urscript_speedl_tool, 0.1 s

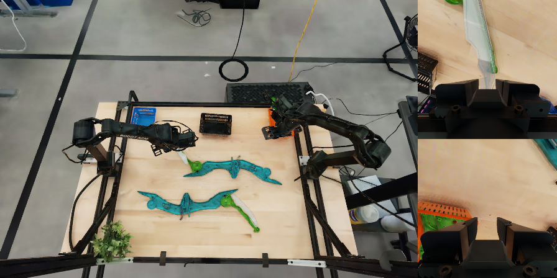R 306 938 441, -21 98 4, -93 -19 -30, 23. L -150 951 416, 0 91 42, -92 16 -36, 26. Camera 1035, 1 91 42, 100 -1 0

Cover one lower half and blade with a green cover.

speedl(in_tool([-0.113, -0.076, 0.007, 0.18, -0.25, 0.14]), a=5) # right
rq_move(181) # right
speedl(in_tool([0.019, 0.049, 0.010, 0.02, -0.03, -0.15]), a=5) # left
rq_move(255) # left
